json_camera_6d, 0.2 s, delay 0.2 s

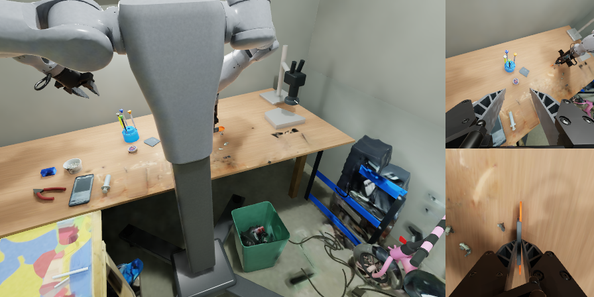R -58 -98 1260, 0 79 61, -42 -55 72, 5. L -489 -194 913, 25 40 88, 97 -15 -20, 45. Camera 707, -1 -80 -60
{"right": {"position": [-0.058, -0.098, 1.260], "rotation": [-0.909, 0.257, -0.328, -0.417, -0.554, 0.721], "gripper": 0.005}, "left": {"position": [-0.489, -0.194, 0.913], "rotation": [-0.049, -0.904, 0.424, 0.968, -0.148, -0.202], "gripper": 0.045}}

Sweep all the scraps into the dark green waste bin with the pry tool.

{"right": {"position": [-0.032, -0.065, 1.219], "rotation": [-0.909, 0.259, -0.328, -0.417, -0.548, 0.725], "gripper": 0.000}, "left": {"position": [-0.489, -0.194, 0.913], "rotation": [-0.050, -0.904, 0.425, 0.968, -0.148, -0.202], "gripper": 0.046}}
